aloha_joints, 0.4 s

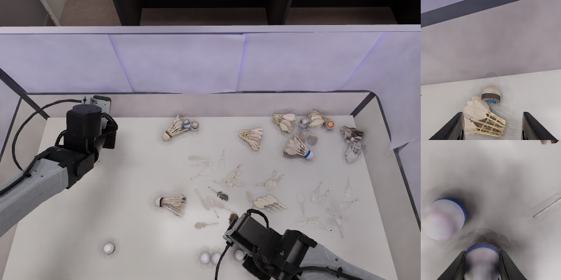R joints 54 96 53 -41 -2 -1, 169 -129 19, 4 10 -99, 81 -58 -3, 25. L joints -16 111 72 -4 -22 2, 510 293 98, 75 18 -63, -1 -96 -28, 44. Camera 142 -10 763, 43 -1 -90, -1 -100 0
[-0.275, 1.942, 1.256, -0.064, -0.383, 0.032, 0.45, 0.939, 1.681, 0.933, -0.722, -0.031, -0.009, 0.26]

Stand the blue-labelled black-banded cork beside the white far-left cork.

[-0.270, 1.979, 1.241, -0.059, -0.397, 0.040, 0.44, 0.943, 1.676, 0.913, -0.756, -0.017, -0.010, 0.20]
